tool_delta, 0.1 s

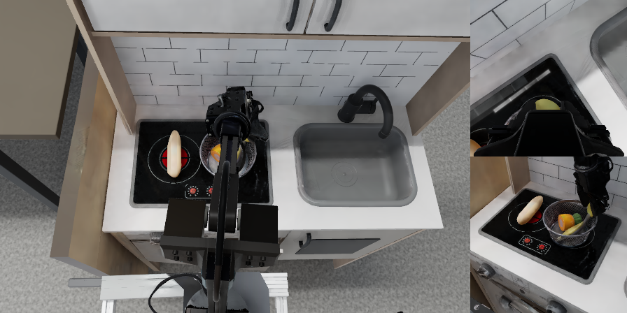R 48 640 333, 17 96 20, 84 -4 -54, 31. Camera 774, 4 92 40, 100 -4 0

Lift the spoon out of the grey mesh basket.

R505500486500500500478
